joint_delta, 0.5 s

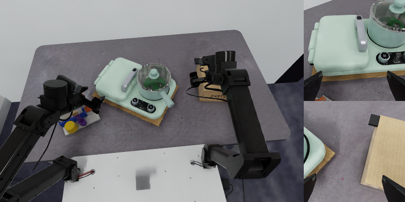R joints -3 66 70 -53 -7 -8, 311 -302 239, 64 8 -77, 13 -99 0, 87. L joints -25 51 57 -40 8 7, 258 158 259, 66 -48 -58, -59 -81 0, 87. Camera -146 -44 865, 50 -3 -87, -9 -100 -1

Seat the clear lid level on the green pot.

done
